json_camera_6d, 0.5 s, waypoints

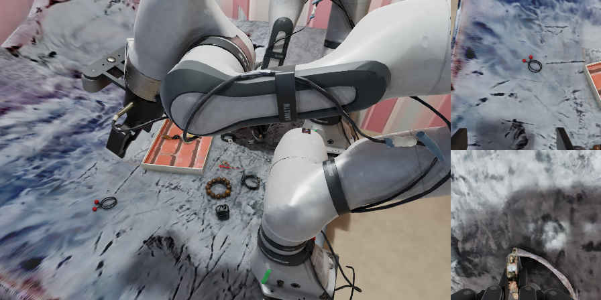R 162 -66 1205, 33 74 59, -75 -17 64, 13. L -199 -16 597, -42 54 73, 40 -61 68, 89. Camera 767, 0 -76 -66
{"right": {"position": [0.162, -0.066, 1.205], "rotation": [-0.567, 0.653, -0.502, -0.754, -0.166, 0.635], "gripper": 0.013}, "left": {"position": [-0.199, -0.016, 0.597], "rotation": [-0.816, -0.576, -0.039, 0.399, -0.611, 0.684], "gripper": 0.089}}

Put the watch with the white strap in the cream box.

{"right": {"position": [0.159, -0.087, 1.186], "rotation": [-0.571, 0.652, -0.499, -0.751, -0.170, 0.638], "gripper": 0.000}, "left": {"position": [-0.199, -0.016, 0.597], "rotation": [-0.816, -0.576, -0.039, 0.399, -0.611, 0.684], "gripper": 0.089}}
